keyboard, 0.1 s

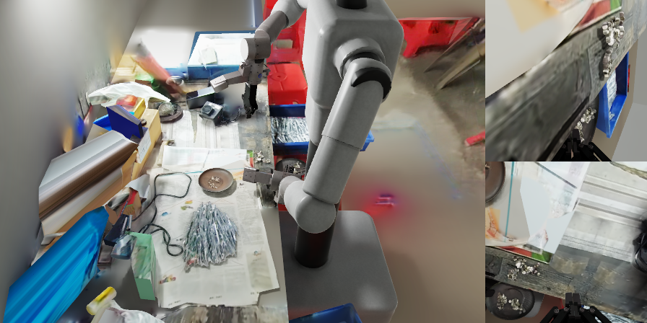R 20 876 1247, -8 100 -2, -33 0 94, 0. L 165 1031 1100, 15 59 80, 14 -81 57, 3. Camera 1003, 0 66 75, 100 0 0

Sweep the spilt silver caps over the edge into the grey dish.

R> d1 f6 s19 e2 L> a6 f5 s1 q2 x3
